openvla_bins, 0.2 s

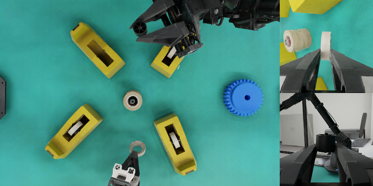R 3 -119 500, -85 37 -38, -42 -91 5, 22. L -15 163 653, 30 -70 65, -1 68 73, 11. Camera 722, 0 -2 -100

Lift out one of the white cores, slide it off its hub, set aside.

128 128 128 129 128 128 0 128 126 138 128 128 127 0
